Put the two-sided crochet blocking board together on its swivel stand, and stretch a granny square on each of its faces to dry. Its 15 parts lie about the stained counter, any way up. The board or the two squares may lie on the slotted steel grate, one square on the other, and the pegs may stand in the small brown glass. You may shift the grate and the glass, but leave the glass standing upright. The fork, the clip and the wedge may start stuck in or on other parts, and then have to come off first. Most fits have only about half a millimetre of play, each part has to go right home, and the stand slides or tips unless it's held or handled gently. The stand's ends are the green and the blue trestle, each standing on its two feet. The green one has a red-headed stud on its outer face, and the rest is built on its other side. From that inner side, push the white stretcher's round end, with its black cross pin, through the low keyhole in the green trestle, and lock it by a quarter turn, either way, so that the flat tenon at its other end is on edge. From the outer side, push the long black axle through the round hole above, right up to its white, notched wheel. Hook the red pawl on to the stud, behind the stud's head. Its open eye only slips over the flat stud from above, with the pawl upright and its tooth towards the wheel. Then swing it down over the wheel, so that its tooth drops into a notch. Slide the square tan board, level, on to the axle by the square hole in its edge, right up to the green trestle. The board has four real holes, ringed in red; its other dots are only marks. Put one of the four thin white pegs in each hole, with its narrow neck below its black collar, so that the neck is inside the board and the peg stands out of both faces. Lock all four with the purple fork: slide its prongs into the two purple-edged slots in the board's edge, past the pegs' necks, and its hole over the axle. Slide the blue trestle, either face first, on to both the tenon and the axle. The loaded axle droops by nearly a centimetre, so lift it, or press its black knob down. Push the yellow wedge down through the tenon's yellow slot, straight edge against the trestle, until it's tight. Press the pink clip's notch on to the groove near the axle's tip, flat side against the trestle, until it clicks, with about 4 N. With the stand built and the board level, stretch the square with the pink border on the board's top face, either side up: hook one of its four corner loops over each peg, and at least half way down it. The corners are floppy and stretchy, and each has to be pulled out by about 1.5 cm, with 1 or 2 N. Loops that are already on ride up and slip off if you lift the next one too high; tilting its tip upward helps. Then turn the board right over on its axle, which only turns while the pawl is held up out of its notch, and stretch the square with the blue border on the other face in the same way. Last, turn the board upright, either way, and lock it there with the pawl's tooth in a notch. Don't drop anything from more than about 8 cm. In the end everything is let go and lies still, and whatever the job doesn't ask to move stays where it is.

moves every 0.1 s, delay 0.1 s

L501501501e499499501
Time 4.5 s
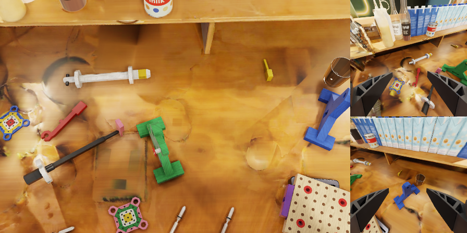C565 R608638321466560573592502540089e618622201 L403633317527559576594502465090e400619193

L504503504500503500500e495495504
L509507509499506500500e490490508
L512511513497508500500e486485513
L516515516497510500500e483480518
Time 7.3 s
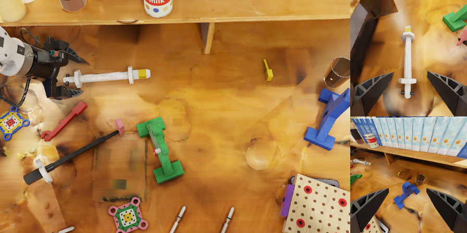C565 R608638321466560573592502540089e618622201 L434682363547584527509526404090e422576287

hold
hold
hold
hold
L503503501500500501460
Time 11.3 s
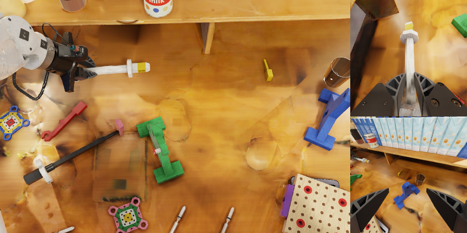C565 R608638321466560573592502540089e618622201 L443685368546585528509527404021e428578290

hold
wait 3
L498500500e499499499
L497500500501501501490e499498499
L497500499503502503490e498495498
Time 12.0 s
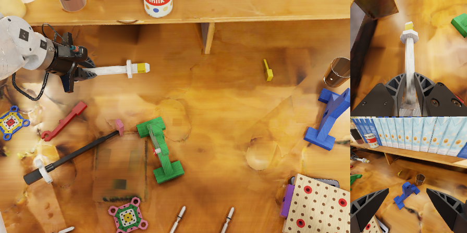C565 R608638321466560573592502540089e618622201 L442685368545585528509527404021e428577290

L498499499504503504490e497492497
L499498499505504504490e496491496
L500496500507505504490e496490496
L502495499508506504490e495489495
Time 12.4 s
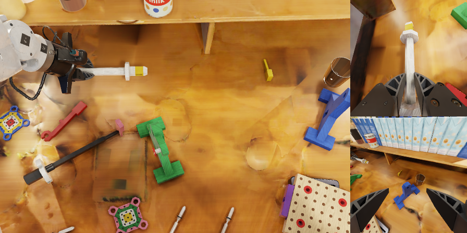C565 R608638321466560573592502540089e618622201 L441685368541586531502534406021e427575289

L505492499509508504490e494488494
L510489499510510503490e493487493
L515486498511512502490e493486492
L521483497512513501490e493486491
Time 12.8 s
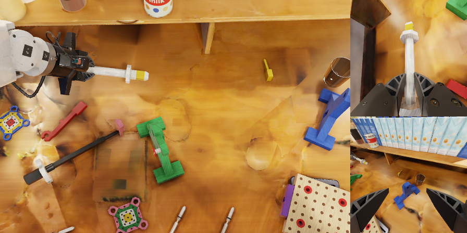C565 R608638321466560573592502540089e618622201 L443682368540583538487546412021e424570287

L527479495514515500490e493485490
L534475492515516498490e493485490
L540472488514517496490e492485489
L545469484515519495490e492486489
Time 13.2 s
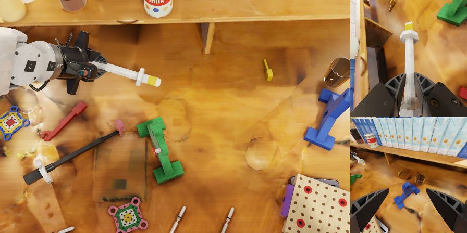C565 R608638321466560573592502540089e618622201 L454673365550575544469563428021e421564283

L549465480515520493490e493486488
L551463474514520492490e493487488
L552460468513521491490e493487488
L551459463513521490490e493488488
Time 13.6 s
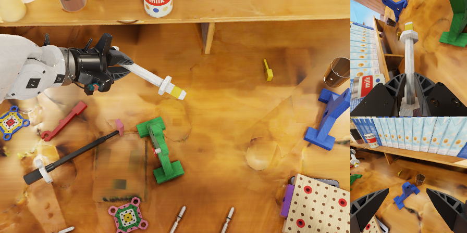C565 R608638321466560573592502540089e618622201 L474660356569560541459579454021e419559279

L549459459512520489490e493489488
L545461456510520489490e494491489
L539462455509519489490e495492490
L533465455508517489490e495492490
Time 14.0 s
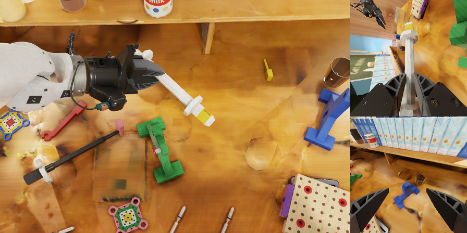C565 R608638321466560573592502540089e618622201 L492644339587543526462590481021e416555274

L528469457506516490490e495494491
L522473462505514492490e496495492
L517478468504511494490e497495493
L512484476503508495490e498496495
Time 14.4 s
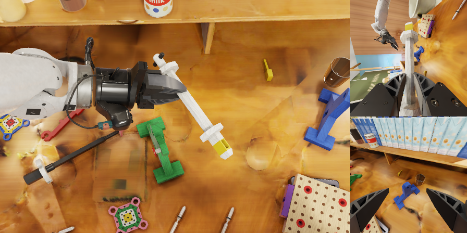C565 R608638321466560573592502540089e618622201 L503632323595530510471596496021e414553271

L507490485501505497490e499498497
L503496493e499499498
L502498497
L501499498
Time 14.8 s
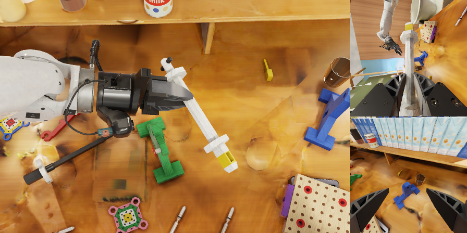C565 R608638321466560573592502540089e618622201 L505629318596526505474596499021e414552270

L501499498
L501499498
L501499498
L501499498
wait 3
R497500501500499500500e501499501
R488498502500496502500e503497504
R476497504500493504500e506494508
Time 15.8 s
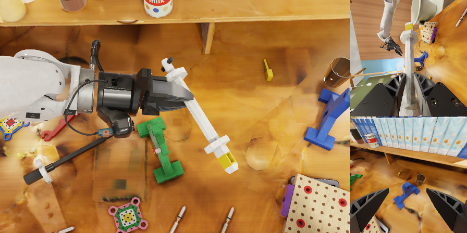C565 R607638322465559573591503541089e618622202 L505629318596526505474597499021e414552270

R465496506499489506500e510491512
R454495505498486507500e512487517
R446493503497484509500e514484520
R440492500496482510500e515482523
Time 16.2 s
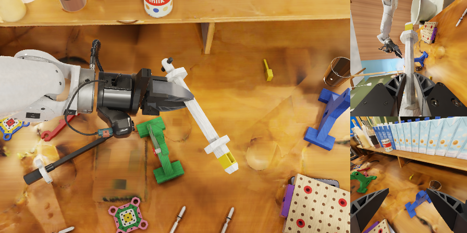C565 R591635324448556565582512556089e622618207 L505629318596526505474597499021e414552270

R437492495495481511500e515479526
R435491490493481513500e514476529
R435492485490481513500e513474531
R438493482488481513500e511472534
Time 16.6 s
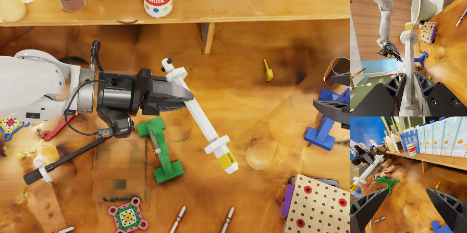C565 R565631321423548543561531573089e627609217 L505629318596526505474597499021e414552270

R442491480487483513500e508470535
R447491478485485513500e505468535
R452493479484487512500e502467536
R458495480482490510500e499467536
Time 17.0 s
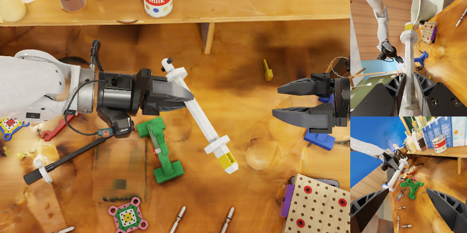C565 R541626313408535515534556576089e630597231 L505629318596526505474597499021e414552270

R463496483481492509500e496469535
R468497488482495508500e493468535
R474501493482497506500e490468533
R478503497482499504500e488470531
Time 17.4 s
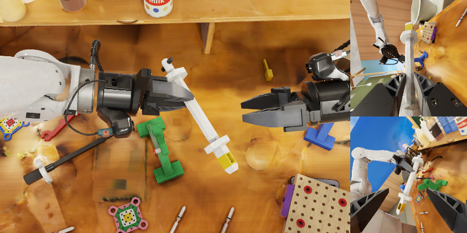C565 R526623307403523499517578561089e629584245 L505629318596526505474597499021e414552270

R482506500483501502500e486472528
R486508503484503501500e486475524
R489509505486504500500e486478521
R491510506489505499500e486480518
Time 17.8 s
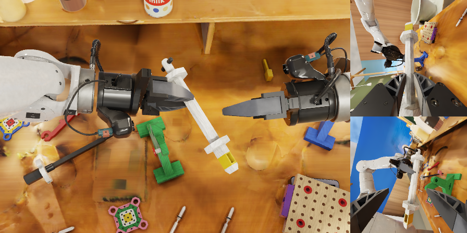C565 R519624307401517497514591540089e624574256 L505629318596526505474597499021e414552270

R494510507491505498500e487483515
R496509505492503498500e489487512
R498507505495502499500e492491510
R499505503497502499500e495495506
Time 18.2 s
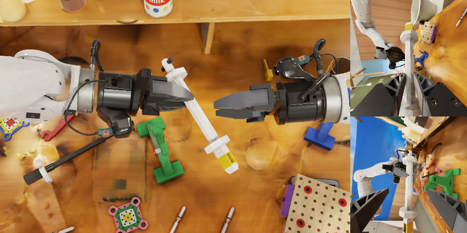C565 R516627310402518500517595527089e619568261 L505629318596526505474597499021e414552270

R500503501e498498502
hold
hold
hold
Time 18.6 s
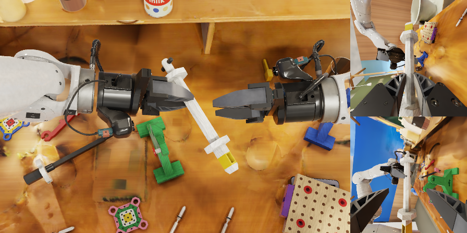C565 R516628311402519501518595525089e618567262 L505629318596526505474597499021e414552270

hold
R497500500500500500460
R494501500500500500460
R492501500501500500464
R492500499501501500483
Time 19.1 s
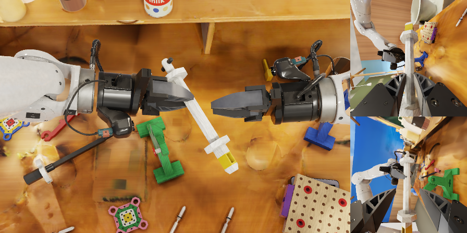C565 R515628311402519502519595525051e617566263 L505629318596526505474597499021e414552270

R492500499500501501494
R492500499
R494500499
R495500500
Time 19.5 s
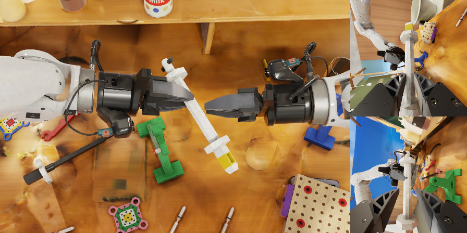C565 R512628311402518503518595525040e617566265 L505629318596526505474597499021e414552270

R494501500
R494501500
R494500500
R495500500
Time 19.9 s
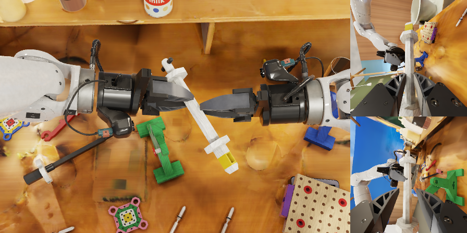C565 R510628311402518503518595525040e616566266 L505629318596526505474597499021e414552270

R496500499
R496501500
R495501500
R495501500
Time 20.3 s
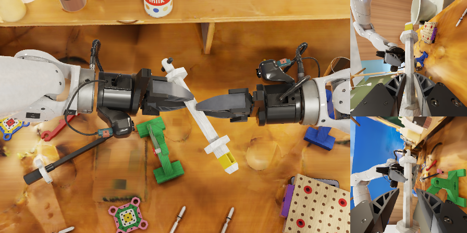C565 R509629311402518503518595525040e615566267 L505629318596526505474597499021e414552270

R495500500
R495501500
R495501500
R495501500
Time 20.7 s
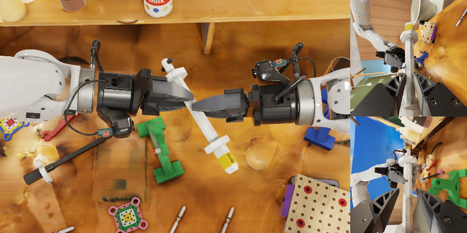C565 R507629311402518503518595525040e614566269 L505629318596526505474597499021e414552270

R495500500
R497500500
hold
hold
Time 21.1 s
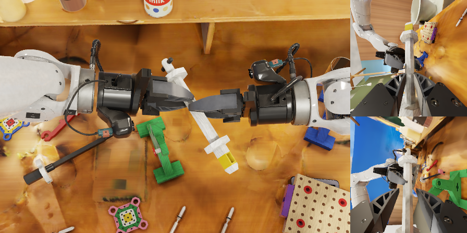C565 R506629311402518503518595525040e613566269 L505629318596526505474597499021e414552270

hold
R499500500501500500460
R499500500501500500460
R500500499500500500474
R500500499500500500481
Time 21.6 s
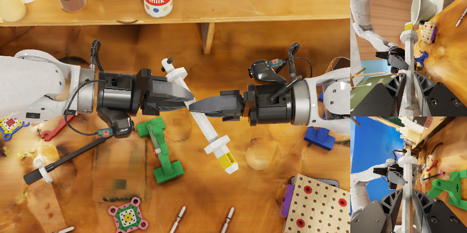C565 R505629311402518503518595526019e613566270 L505629318596526505474597499021e414552270

R500500499500500500481
R500500499500500500481
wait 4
L500500501500500500521
L500500501500500500521
L500500500501500500517
hold
